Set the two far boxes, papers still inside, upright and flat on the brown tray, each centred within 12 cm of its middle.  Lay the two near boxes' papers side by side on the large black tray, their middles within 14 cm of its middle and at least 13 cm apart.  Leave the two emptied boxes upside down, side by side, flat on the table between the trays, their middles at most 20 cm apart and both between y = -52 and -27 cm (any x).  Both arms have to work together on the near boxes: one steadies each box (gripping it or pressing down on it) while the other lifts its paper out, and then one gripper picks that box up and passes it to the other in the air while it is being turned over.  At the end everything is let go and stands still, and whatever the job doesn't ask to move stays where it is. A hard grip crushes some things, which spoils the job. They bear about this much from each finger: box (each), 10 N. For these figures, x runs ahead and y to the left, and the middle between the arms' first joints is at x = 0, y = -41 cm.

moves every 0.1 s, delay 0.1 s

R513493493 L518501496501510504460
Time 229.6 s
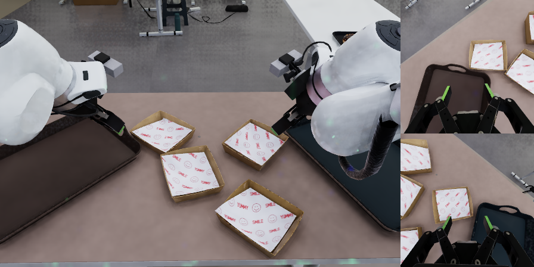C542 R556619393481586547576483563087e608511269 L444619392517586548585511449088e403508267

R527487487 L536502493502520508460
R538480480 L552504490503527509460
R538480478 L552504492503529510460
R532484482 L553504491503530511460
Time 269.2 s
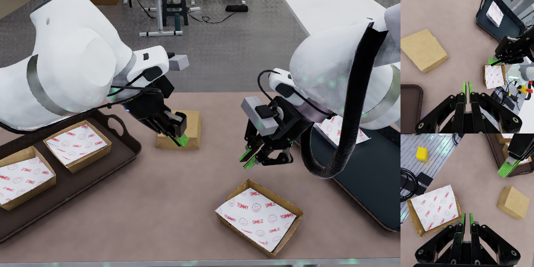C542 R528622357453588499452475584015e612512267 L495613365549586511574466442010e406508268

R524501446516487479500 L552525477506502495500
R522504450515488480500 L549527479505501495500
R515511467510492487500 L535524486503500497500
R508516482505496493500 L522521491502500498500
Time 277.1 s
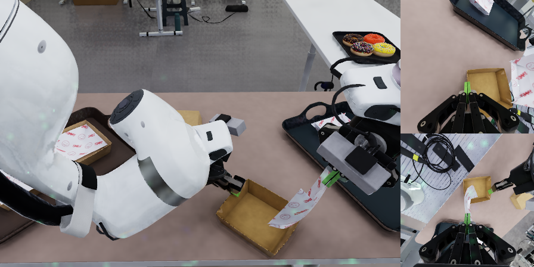C542 R562599332484597518441476577003e628540214 L523637352555582517570466437002e427514285

R547493519499534499497
R546494519499535499497
R546495519499535499497
R547497520499534500497
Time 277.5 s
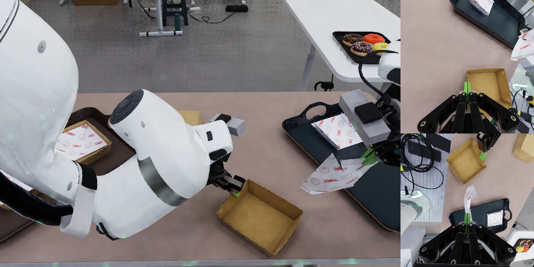C542 R579597340494597522481477595003e614541209 L523637352555582517570466437002e427514285

R546498521499534500497
R546501522499535500497
R546502521498535499497
R546505521498535499497e471475533
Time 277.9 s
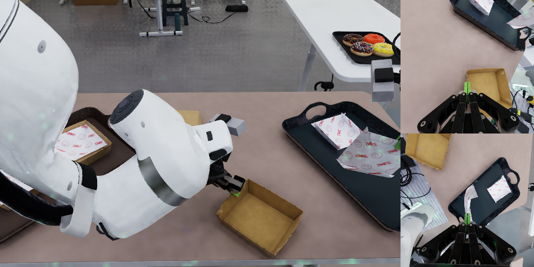C542 R599597349505598521532479592003e597536214 L523637352555582517570466437002e427514285

R546507522499535499497e476474539
R544511522499534500497
R544513520498534500497
R530525514498527499497
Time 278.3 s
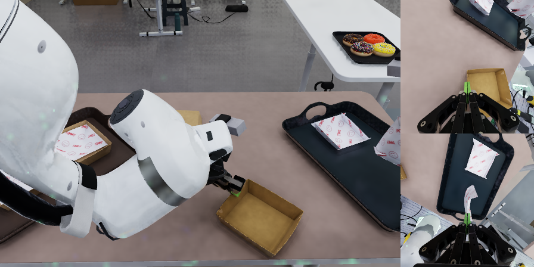C542 R618601358514598514575480563003e587527229 L523637352555582517570466437002e427514285

R514537508499519499497
R492544498501509499497
R484542493
R477536491
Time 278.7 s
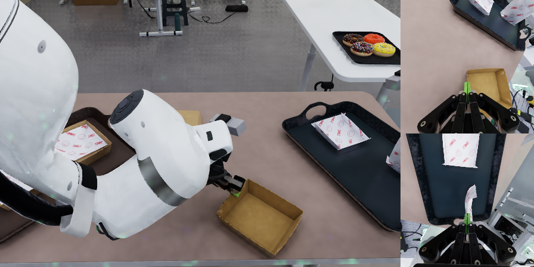C542 R621619359518598509587480545003e583521240 L523637352555582517570466437002e427514285

R476533490
R478529491
R481528492
R485525494
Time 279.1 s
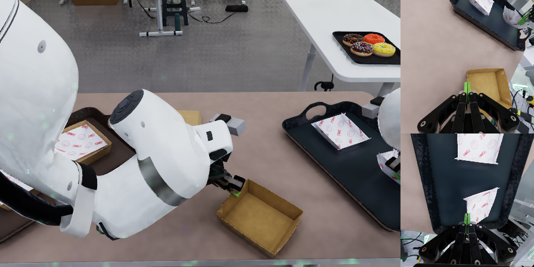C542 R614630355518598509587480545003e584522239 L523637352555582517570466437002e427514285

R487524496
R493513498500501501519
R497505500500501501519
R500499501500500500517
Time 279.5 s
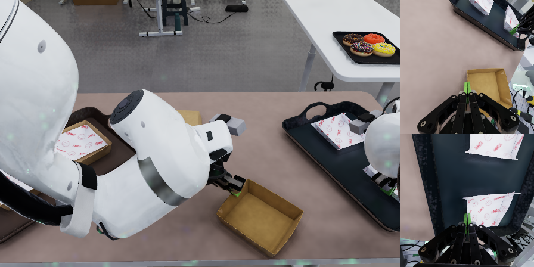C542 R610638353518598509587480544009e585520241 L523637352555582517570466437002e427514285

R499499500500500500508
hold
hold
hold
R496483499 L500483500
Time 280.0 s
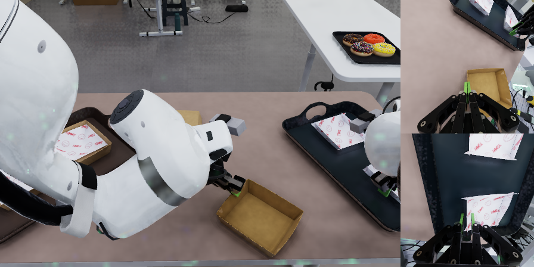C542 R610637354518598509587480544022e585522239 L523637352555582517570466437002e425513283

R493467498500499500500 L500467500
R473459499499490503500 L493456501497500502498
R457466501499482505500 L486460503494500505498
R442476506499476507500 L470470513486500513498
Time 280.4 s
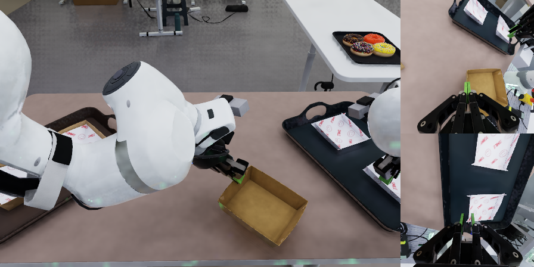C542 R599623354513599511581483556022e588525231 L521622353553583514570466438002e418510278

R439477507499473507500 L458477518480499518498
R435478507498472508500 L449484524476499522498
R436478508498472509500 L453487522476500522498
R437478509498472509500 L455491521475500522498
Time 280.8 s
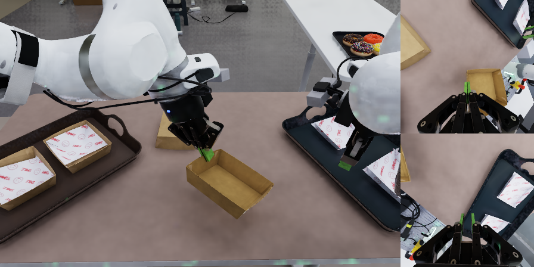C542 R576615355500599512556490582022e597523231 L504614359532594489579467449002e413510279

R437478508498472508500 L454490524475499522498
R436478508498472507500 L453487523475500521498
R436478508498472508500e515483541 L455486523476500521498
R437478509498472508500e512484545 L455486523476499521498
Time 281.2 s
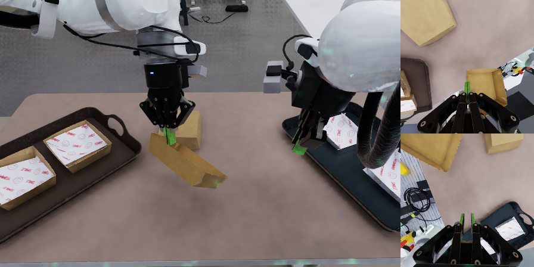C542 R549605357485599506517496598022e603516243 L483611366503589455589477461002e420517299

R438477509498472508500 L454486524475499521498
R437477509499472507500 L461487521478500518498
R436477508499471508500 L469489519482500514498
R438481506498473507500 L487492509492500507498
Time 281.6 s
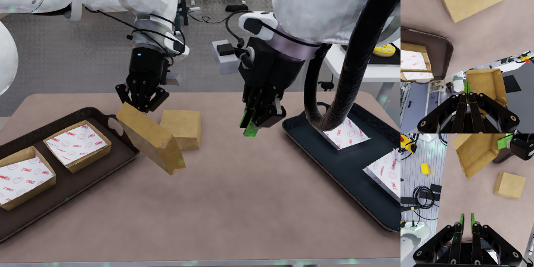C542 R522595359474596496475497597022e604512262 L464607374483567427594490468002e428534321

R439484505498476506500 L497495504
R453495501499484504500 L502497499
R467503496499492502500
R488506496 L500502500
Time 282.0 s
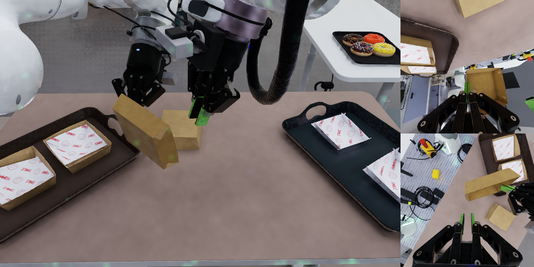C542 R498591359469594484447497585022e598511278 L462605375480563425595493469002e429540326

R496502500
R501500503
R501501502
hold
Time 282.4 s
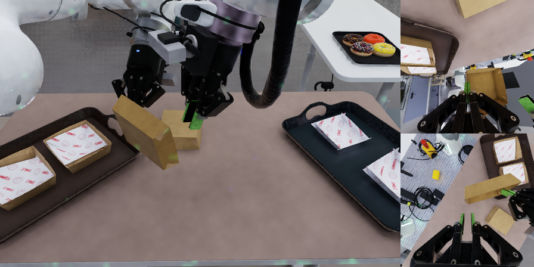C542 R497591358469594484446497584022e598511278 L462605376480563425595492469002e429540326

hold
R494509493502504502500
R487516486504508503500
R484518483504506503500
R486512488502503501500
R487508497
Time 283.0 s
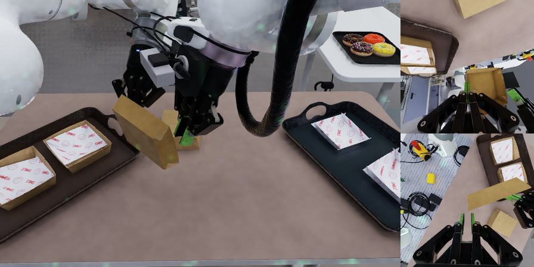C542 R492597353465593490453492588022e598511275 L462605376480563425595492469002e429540326

R486510497
R490507496
R497501499
R502499501500500500479
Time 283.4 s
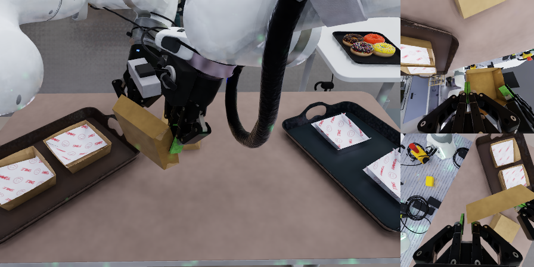C542 R488600352465593490453492588022e596512277 L462605376480563425595492469002e429540326

R501500500500500500479
R500500500500500500483
R500500500500500500493
L500500500500501500514
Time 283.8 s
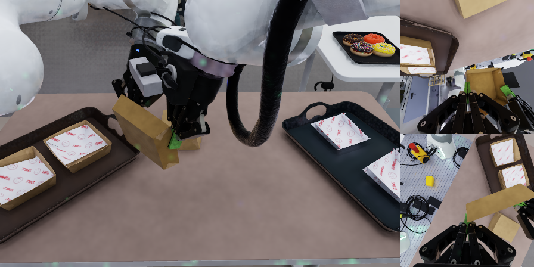C542 R488600352465593490453492588002e597511277 L462605376480563425595492469002e429540326

L500500500500501500514
L499500500500500500511
hold
L504494513502500499500
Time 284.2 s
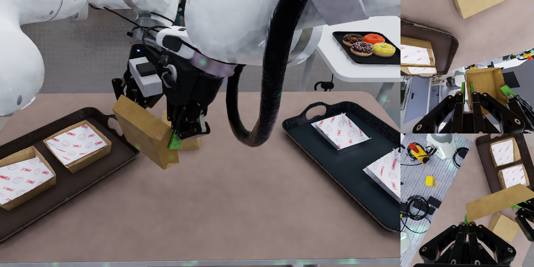C542 R488600352465593490453492588002e597511277 L462605376480563425594492468016e430541327

L511488525503500497500
L506483535508501492500
L496484537512501487500
L483486531515501485500
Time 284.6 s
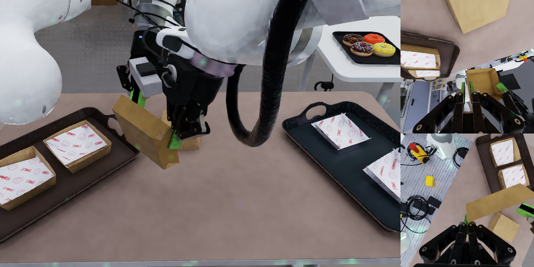C542 R488600352465593490453492588002e597511277 L464601387485571431593487466016e429546330

L479489522515501485500
L487500508509500492500
L497504500502500498500
L504504498
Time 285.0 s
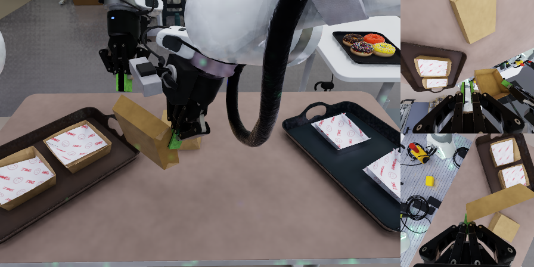C542 R488600352465593490453492588002e597511277 L457596394497583444591479463016e422533323

L503502501
L498498501
L499498500
hold
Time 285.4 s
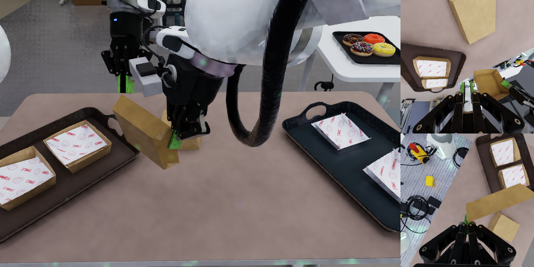C542 R488600352465593490453492588002e597511277 L458597394496582444590479463016e422534324

hold
hold
hold
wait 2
R499506500496506508498 L490497498507500494540
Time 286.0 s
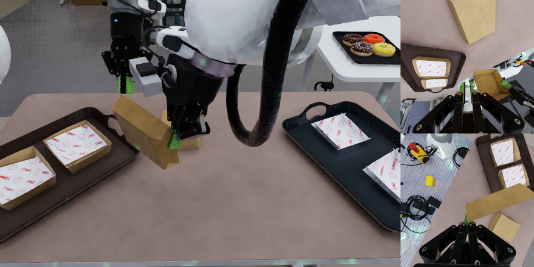C542 R488600352465593490453492588002e597511277 L458597394496582443590479463016e421533322

R499506500496506508498 L484497496511500491540
R503512500495508513498 L471493488516499487540
R499504497496506508498 L480498489511500490540
R501509498495509513498 L476501490515499487540
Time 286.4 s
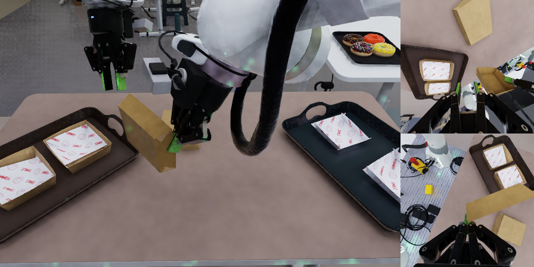C542 R488603352452587488463493593002e598511276 L450595393507591458587474459043e414520308

R499506498496507508498 L484502494511500490539
R500510499495509514498 L469496488518499485530
R499511498492513518498 L468494487521501483520
R501515499491516523498 L464496487523499481510
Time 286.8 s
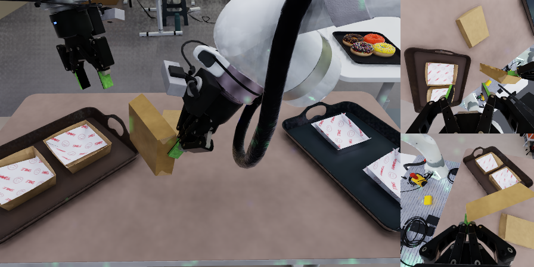C542 R487606351433573488481498598002e599511275 L439592390527595485581469451086e406511286

R503518498491515521498 L480499488512500490500
R497513498491515521498 L499502498503500498500
R498514499491515521498 L508503503
R500517499491515522498 L501501502
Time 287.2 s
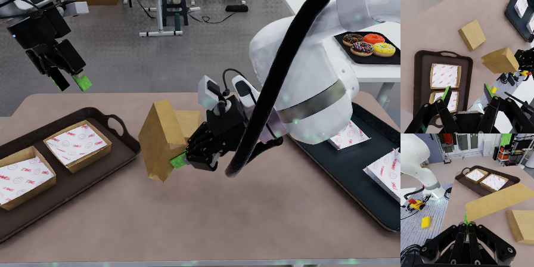C542 R488613351413549497503511599002e599511278 L435593387535594494579467448088e401508271

R500522500491515521498 L496499499
R500528501492515520498 L499500498
R499532500495510512498
R500530501498505506498
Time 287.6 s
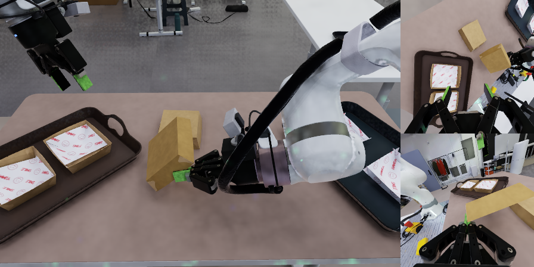C542 R488623350404527509516526595002e595513285 L434592387535593494579467448088e401508272

R498519502
R498512502
R500506501501500501514
R500502501501500501508
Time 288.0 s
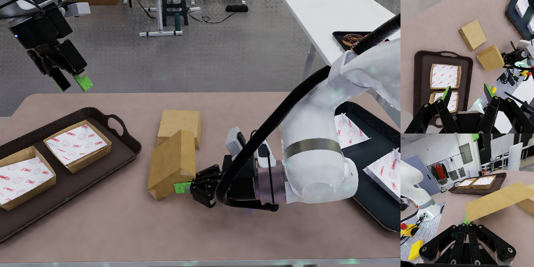C542 R488630350403524511517527595004e591515294 L434592387535593494579467448088e401508272

R500501501500500500505
hold
R508507500505494492500
R516514499511489485500
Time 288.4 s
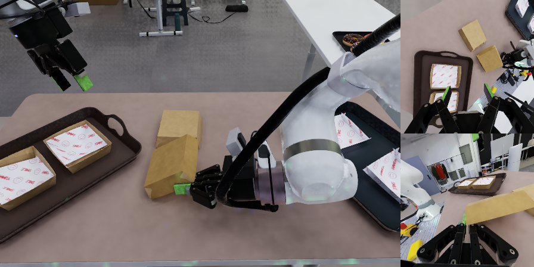C542 R489631350404525510516525595009e591515294 L434592387535593495579467448088e401508272

R522515502512486482500
R521515500512486483500
R522514500509489486500
R523510501507492489500
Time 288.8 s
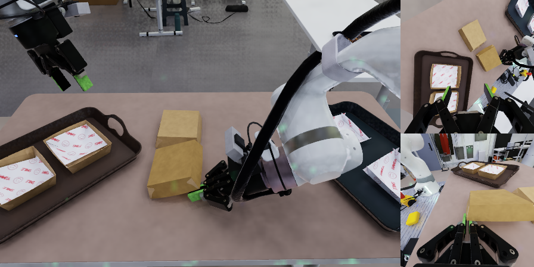C542 R497638351412547499501505600009e593514292 L434592387535593495579467448088e401508272

R526504499503496495500
R527500499
R526491499
R525484499
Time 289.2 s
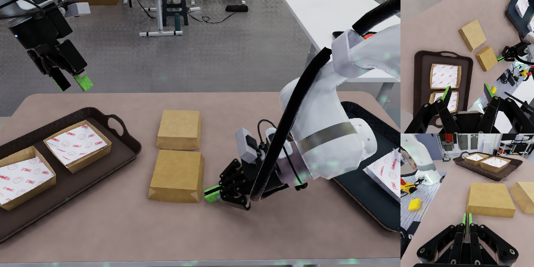C542 R509639351415553497497500600009e597513286 L434592387535593495579467448088e401508272

R521466499500499500540
R520455498500499499540
R521445498500500499540
R523445497500500500540
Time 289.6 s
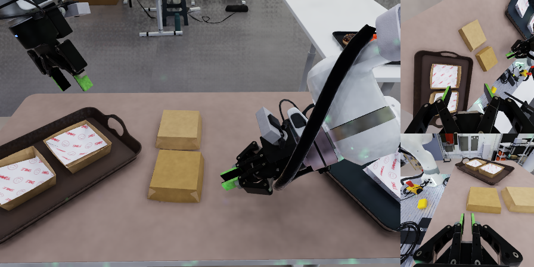C542 R516625352415553497496500600027e604511274 L434592387535593495579467448088e401508272

R520455497499500500540
R516466499499500500540
R507486499499499499536
R503497499499499500527
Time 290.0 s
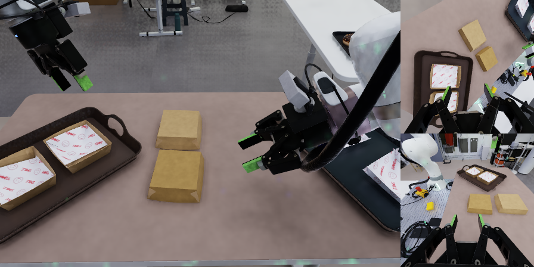C542 R523607352415553497497500600065e611512257 L434592387535593495579467448088e401508272

R501503499499500500517
R500501500500500500507
hold
hold
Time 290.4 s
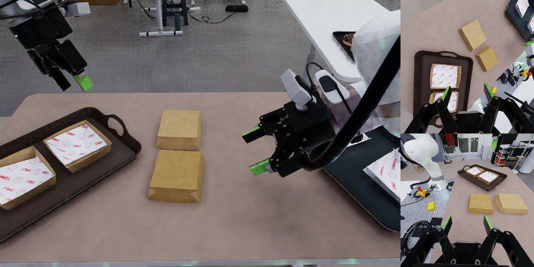C542 R523607352415553497496501600087e612512256 L434592387535593495579467448088e401508272

hold
hold
hold
hold
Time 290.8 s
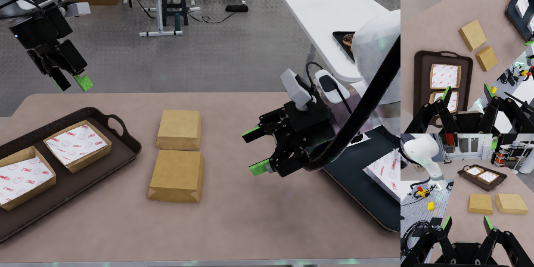C542 R523607352415553497496500600087e612512256 L434592387535593495579467448088e401508272

hold
hold
hold
hold
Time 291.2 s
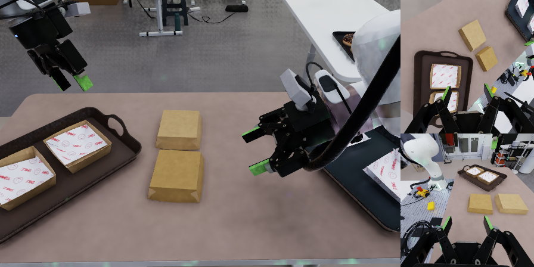C542 R523607352415553497496500600087e612512256 L434592387535593495579467448088e401508272

hold
hold
hold
hold
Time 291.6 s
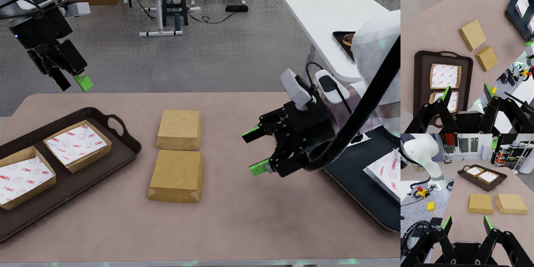C542 R523607352415553497496500600087e612512256 L434592387535593495579467448088e401508272

done
